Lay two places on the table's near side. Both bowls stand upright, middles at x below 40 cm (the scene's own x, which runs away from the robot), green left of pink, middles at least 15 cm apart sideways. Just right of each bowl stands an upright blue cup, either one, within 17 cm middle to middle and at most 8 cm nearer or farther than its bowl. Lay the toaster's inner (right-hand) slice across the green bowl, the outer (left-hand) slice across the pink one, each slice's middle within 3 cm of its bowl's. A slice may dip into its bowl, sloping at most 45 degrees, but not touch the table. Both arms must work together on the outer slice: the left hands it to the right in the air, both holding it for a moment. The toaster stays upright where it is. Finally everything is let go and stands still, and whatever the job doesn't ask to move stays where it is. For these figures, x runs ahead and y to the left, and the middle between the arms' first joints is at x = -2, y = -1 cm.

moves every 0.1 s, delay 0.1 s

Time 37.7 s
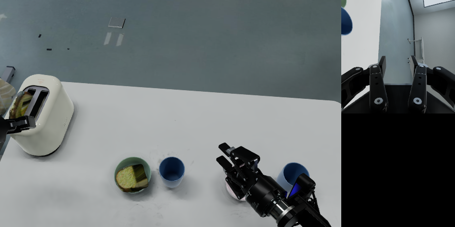C559 R535658324446527579502406534044e622634239 L407662343504586551598486516051e396593249

L474506514506511510500
L479506512506509508500
L483506509505507506500
L491505504502504503500
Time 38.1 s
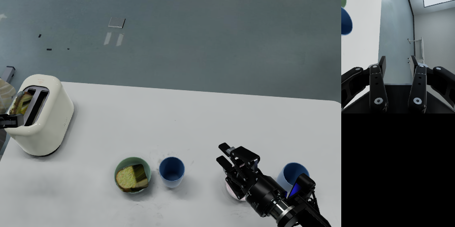C559 R535658324446527579502406534044e622634239 L397663349501580559600499500051e396595250

L492504503501503503500
L492503505502505504500
L492503505502504504500
L494503504502503503500
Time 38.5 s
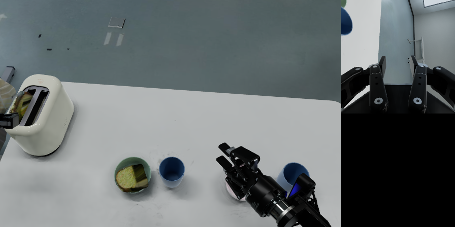C559 R535658324446527579502406534044e622634239 L393664351500578562600504494051e396595250

L495503503502503502500
L494503502501503502500
L494503503501503502500
L495502503501502502500
